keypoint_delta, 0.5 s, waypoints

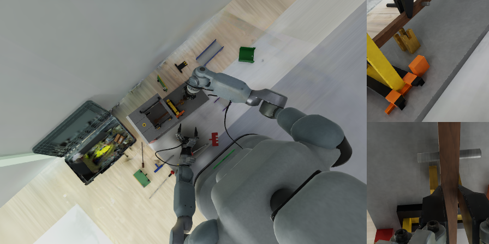R 10 1216 219, -27 94 -22, 62 0 -79, 12. L 33 1192 51, 8 28 96, 91 38 -19, 101. Camera 1283, 0 100 6, 100 0 0

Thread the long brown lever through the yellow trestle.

R470502479508501491493501510 L500500500
